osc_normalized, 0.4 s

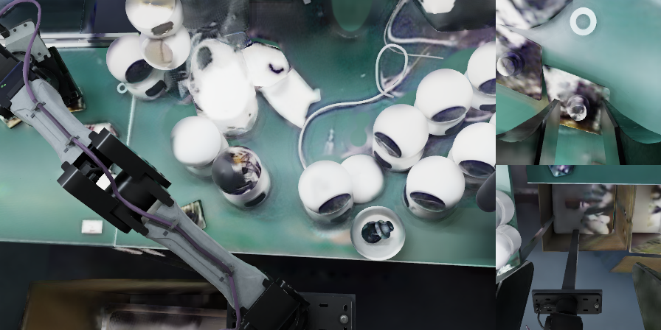R 279 -391 311, 49 -1 -87, -2 -100 0, 87. L 388 777 22, 48 22 -85, 41 -91 0, 36. Camera -2 215 1060, 23 19 -95, 4 -98 -18

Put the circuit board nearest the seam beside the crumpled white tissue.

[0.000, 0.000, 0.000, 0.000, 0.000, 0.000, -1.00, -0.002, 0.004, 0.007, -0.007, 0.004, 0.002, 1.00]
